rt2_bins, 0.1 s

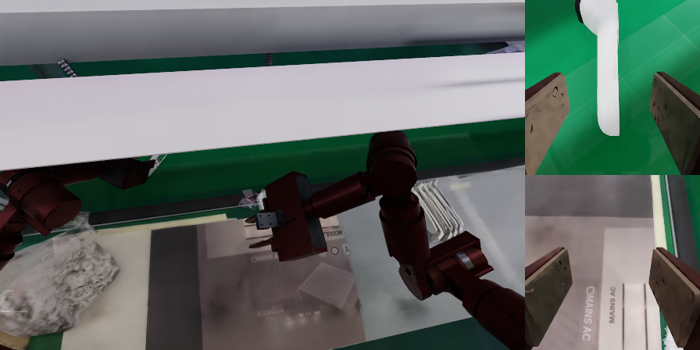R 387 -60 144, 0 63 -77, 100 1 0, 44. L 644 199 51, 52 -37 -77, -58 -82 0, 45. Base. Head -10 64. Camera 273 -14 655, 42 -15 -89, -17 -98 8

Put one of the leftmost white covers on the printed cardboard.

0 128 128 128 128 128 128 104 128 128 128 128 128 128 102 128 128 128 128 128
